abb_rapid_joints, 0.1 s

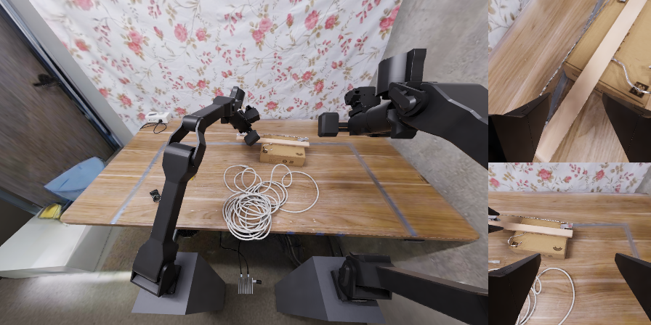R joints -1 71 73 -45 1 -1, 353 -256 274, 73 -2 -68, -1 -100 2, 86. L joints -18 140 129 -46 22 44, 550 4 111, 37 -52 -77, -90 -41 -15, 59. Camera -48 24 543, 69 3 -72, 3 -100 -1
T_ROB_R: MoveAbsJ [-0.6,71.0,72.8,-44.6,0.6,-0.9], vmax, fine, tool0;
T_ROB_R: g_MoveTo 86.0;
T_ROB_L: MoveAbsJ [-18.1,140.2,129.2,-45.7,22.5,44.1], vmax, fine, tool0;
T_ROB_L: g_MoveTo 59.4;

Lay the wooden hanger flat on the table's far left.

T_ROB_L: MoveAbsJ [-18.1,142.0,129.0,-43.9,22.7,43.9], vmax, fine, tool0;
T_ROB_L: g_MoveTo 66.2;
